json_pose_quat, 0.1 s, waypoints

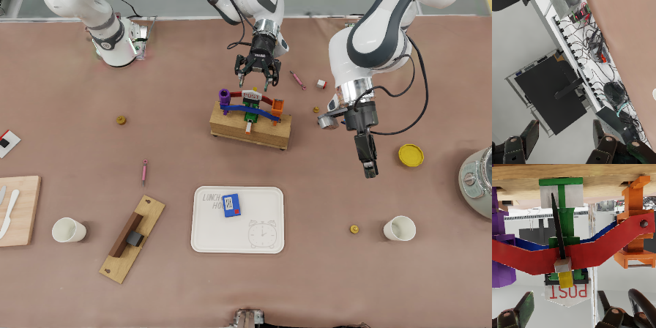R 319 23 243, 98 -20 1, 20 98 0, 69. L 622 314 326, 94 19 -29, -35 45 -82, 60. Camera 852 20 1050, -33 -2 -94, -1 100 -2
{"right": {"position": [0.319, 0.023, 0.243], "rotation": [0.706, 0.071, 0.701, -0.070], "gripper": 0.069}, "left": {"position": [0.622, 0.314, 0.326], "rotation": [0.542, -0.467, 0.655, -0.243], "gripper": 0.060}}

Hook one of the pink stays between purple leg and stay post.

{"right": {"position": [0.318, 0.023, 0.242], "rotation": [0.703, 0.076, 0.703, -0.073], "gripper": 0.070}, "left": {"position": [0.622, 0.314, 0.327], "rotation": [0.543, -0.466, 0.656, -0.242]}}
